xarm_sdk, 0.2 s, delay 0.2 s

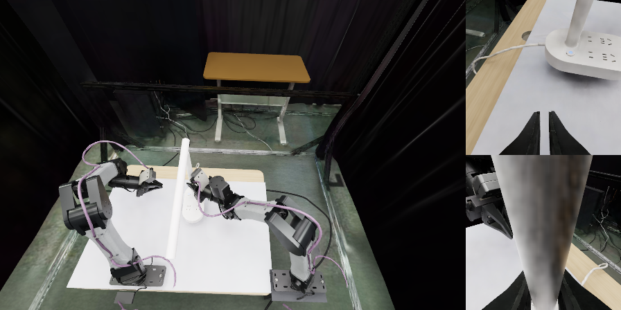R 330 139 180, 50 83 -23, 86 -52 0, 21. L 343 297 118, 20 -80 -56, -97 -26 2, 7. Camera -87 -34 904, 62 0 -78, 3 -100 3
right.set_servo_cartesian([330.3, 139.2, 179.9, 179.8, -76.4, 59.0])
right.set_gripper_position(201)
left.set_servo_cartesian([342.6, 296.7, 117.9, 178.2, -56.0, -73.5])
left.set_gripper_position(69)

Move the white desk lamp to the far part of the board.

right.set_servo_cartesian([360.2, 183.3, 148.6, 180.3, -73.3, 55.2])
right.set_gripper_position(0)
left.set_servo_cartesian([342.6, 296.6, 118.1, 178.2, -56.0, -73.5])
left.set_gripper_position(68)
